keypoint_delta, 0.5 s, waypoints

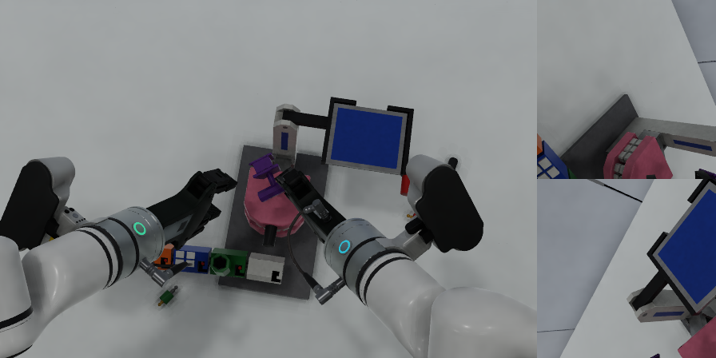R 24 846 287, -38 67 64, 47 74 -49, 11. L -57 852 276, 46 74 49, 45 -68 58, 30. Camera 1029, 0 94 33, 100 0 0

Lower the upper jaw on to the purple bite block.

R560523493472495480474475511 L540535476502514486457503524
